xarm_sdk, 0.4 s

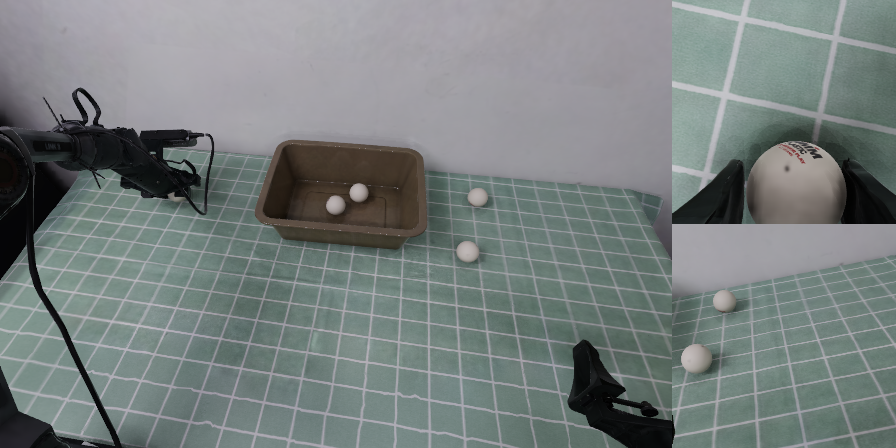R 185 -319 166, 95 -11 -31, -15 -98 -12, 100. L 493 394 25, 44 8 -89, 19 -98 0, 40. Camera 34 -11 558, 61 8 -78, 14 -99 0
right.set_servo_cartesian([184.9, -319.5, 166.2, -158.2, -70.7, -29.3])
right.set_gripper_position(850)
left.set_servo_cartesian([492.7, 393.7, 25.0, 179.9, -26.6, 10.8])
left.set_gripper_position(339)

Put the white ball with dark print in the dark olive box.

right.set_servo_cartesian([184.9, -319.5, 166.3, -158.3, -70.7, -29.2])
left.set_servo_cartesian([482.3, 390.4, 43.8, 179.9, -26.5, 10.8])
left.set_gripper_position(282)
